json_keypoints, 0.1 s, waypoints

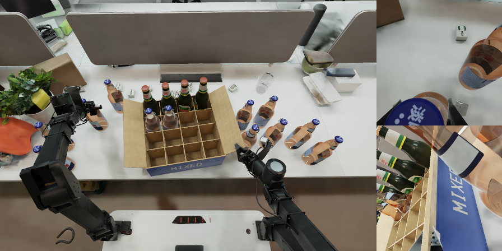R 306 -196 154, 84 49 -24, 9 -56 -82, 4. L 490 456 172, 74 12 -66, 17 -99 1, 41. Camera -8 2 896, 48 0 -87, 0 -100 0
{"right": {"points": [205.2, -255.1, 182.9, 304.4, -189.4, 163.7, 306.7, -202.9, 144.0]}, "left": {"points": [401.1, 441.6, 250.6, 495.3, 426.0, 171.8, 485.2, 486.0, 171.3]}}

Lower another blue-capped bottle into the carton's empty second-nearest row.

{"right": {"points": [205.1, -255.0, 183.2, 304.6, -190.5, 161.8, 306.3, -201.8, 145.3]}, "left": {"points": [397.1, 436.1, 309.6, 489.6, 440.9, 232.6, 486.4, 460.6, 232.6]}}
